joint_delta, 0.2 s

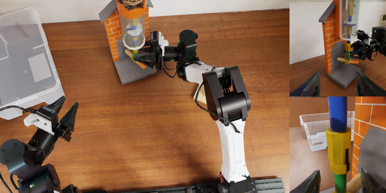R joints 11 138 85 49 -73 -4, 493 18 135, 9 100 -1, 100 -9 -1, 45. L joints 25 34 21 12 56 2, 264 218 270, 86 -51 -3, -51 -86 0, 40. Camera 23 29 893, 37 -3 -93, -8 -100 0

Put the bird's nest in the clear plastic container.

R500496500497500500501
